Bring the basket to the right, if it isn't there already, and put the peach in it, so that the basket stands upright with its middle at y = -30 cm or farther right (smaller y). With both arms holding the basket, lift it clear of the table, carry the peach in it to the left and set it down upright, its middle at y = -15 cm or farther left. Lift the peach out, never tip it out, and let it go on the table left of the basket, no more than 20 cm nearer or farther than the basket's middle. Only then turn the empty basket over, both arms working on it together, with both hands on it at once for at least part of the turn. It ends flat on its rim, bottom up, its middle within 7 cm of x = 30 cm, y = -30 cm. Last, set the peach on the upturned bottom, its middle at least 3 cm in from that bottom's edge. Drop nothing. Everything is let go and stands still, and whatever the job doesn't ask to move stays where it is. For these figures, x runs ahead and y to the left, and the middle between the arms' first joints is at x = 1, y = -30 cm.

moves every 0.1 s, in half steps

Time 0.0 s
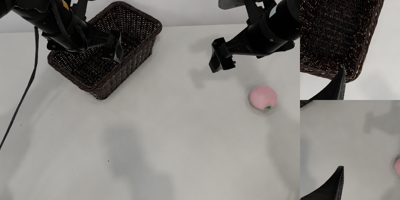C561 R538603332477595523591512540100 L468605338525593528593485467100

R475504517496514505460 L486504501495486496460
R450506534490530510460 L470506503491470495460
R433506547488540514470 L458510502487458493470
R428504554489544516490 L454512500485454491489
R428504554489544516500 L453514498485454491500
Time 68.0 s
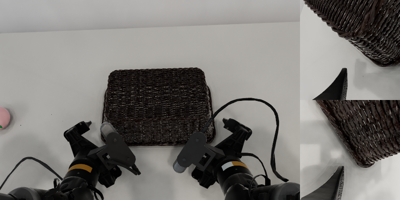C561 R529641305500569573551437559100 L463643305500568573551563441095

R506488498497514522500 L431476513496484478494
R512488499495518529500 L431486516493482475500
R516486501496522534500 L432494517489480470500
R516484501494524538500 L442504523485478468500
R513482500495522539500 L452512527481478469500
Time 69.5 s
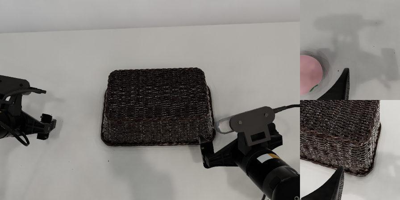C561 R534629305478567571596502527100 L421639317503588547598507482089

R510490500497516525500 L437484491482476496500
R510486500497518528500 L430476488478472494500
R508490501497512522500 L447480491484478495500
R507498499499506511500 L451480495482476496500
R506504498 L450478498476472496500
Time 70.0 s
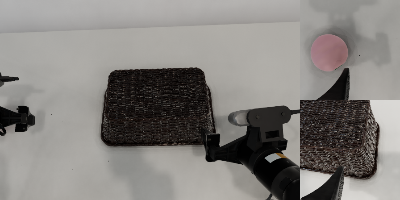C561 R535626305475564572597518518100 L410635316499593536600501500089

R504504499 L438482508471466495500
R504504499 L434492513465466494500
R504504499 L439504520467468493500
R504504499 L448510521471472495500
L458512518475476497500
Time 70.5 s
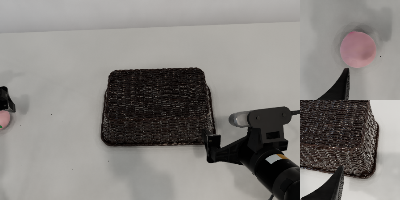C561 R535627304475564572597517519100 L400633319497598518598499521089

L473510511483486498500
L480508510486490498500
L483510511487490500500
L481510512487490500500
L483510511489490499500
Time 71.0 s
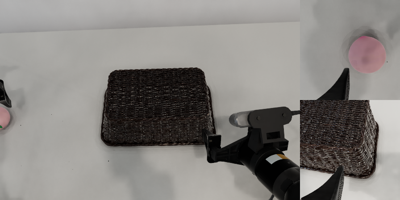C561 R535627304475564572597517519100 L395634323498600507595500532089

L483510511489492499500
L483510511489492499500
L483508511489492499500
L486506505492494499500
L493506501493498501500
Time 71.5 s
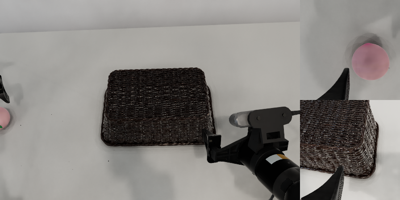C561 R535627304475564572597517519100 L393635325498600503593500537089

L494506499
L494504499
L497504500
L497504500
L497504500
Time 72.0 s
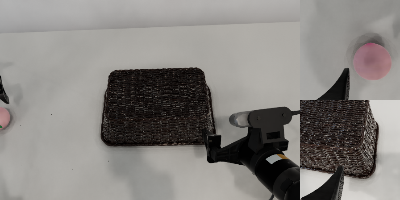C561 R535627304475564572597517519100 L393636325498600501593501537089

hold
hold
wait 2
L501530494
L503558490
L504558489
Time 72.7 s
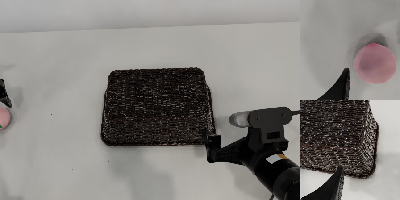C561 R535627304475564572597517519100 L393641324498600499593502537089

L502552493
L500544497
L500540497
L500538497
L500526497503498500495
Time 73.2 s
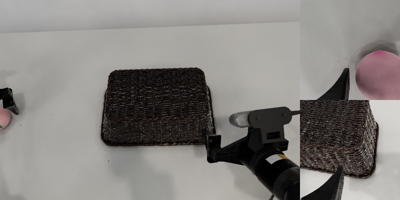C561 R535627304475564572597517519100 L393648324498600500593502536088

L500514497503498500495
L500508497500498500490
L502506496500498500490
L502506496500498500490
L500504497500498500490
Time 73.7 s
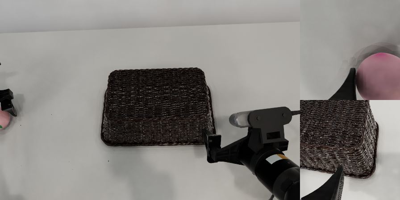C561 R535627304475564572597517519100 L393649324498600500593502537074

L500504497500500500490
L500502497500500500490
L500502497500500500490
L500502497500500500490
L500500500500500500490
